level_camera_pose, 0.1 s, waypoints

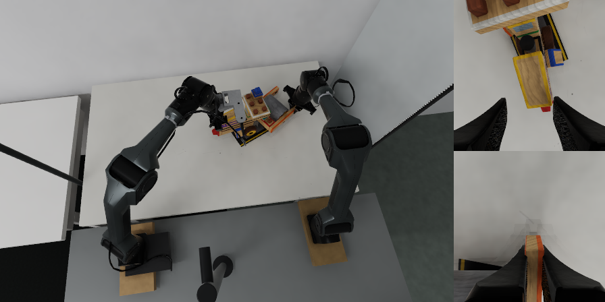R 252 872 523, -3 100 2, 68 4 -73, 15. L -34 739 427, 23 95 23, 17 19 -97, 53. Camera 908, -2 93 37, 100 2 0
R563718381497600502568504427015 L491685357523595523517519403053

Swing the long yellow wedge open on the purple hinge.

R563718381497600502568504427000 L497679357537590521529510405052
